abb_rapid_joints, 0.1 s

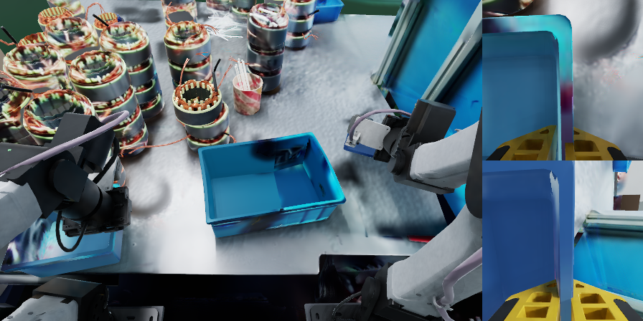R joints -21 92 31 33 -9 -90, 395 -355 99, 87 -17 -45, 43 -17 89, 2. L joints -9 51 35 -59 -4 -17, 168 220 93, 27 4 -96, 16 -99 0, 4. Camera -81 -1 569, 63 -2 -77, -2 -100 1
T_ROB_R: MoveAbsJ [-21.1,91.7,31.2,32.9,-8.6,-89.9], vmax, fine, tool0;
T_ROB_R: g_MoveTo 2.3;
T_ROB_L: MoveAbsJ [-8.6,50.8,34.9,-59.0,-4.4,-16.9], vmax, fine, tool0;
T_ROB_L: g_MoveTo 3.9;

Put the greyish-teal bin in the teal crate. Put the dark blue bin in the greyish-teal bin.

T_ROB_R: MoveAbsJ [-21.4,91.2,32.1,32.8,-9.3,-90.3], vmax, fine, tool0;
T_ROB_R: g_MoveTo 0.0;
T_ROB_L: MoveAbsJ [-8.8,50.5,35.0,-59.3,-4.9,-17.2], vmax, fine, tool0;
T_ROB_L: g_MoveTo 0.0;
